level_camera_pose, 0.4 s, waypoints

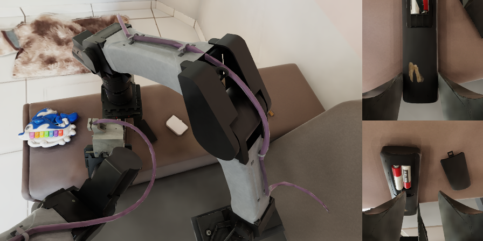R -66 543 244, 4 100 -3, 99 -3 16, 44. L -84 567 149, -5 67 74, 100 -1 7, 46. Camera 586, 14 89 44, 99 -16 0
R483636311504600497599497516044 L479642287495567574600499507046

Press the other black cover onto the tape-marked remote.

R497634313501600501583499555048 L468640287517564575597501477000
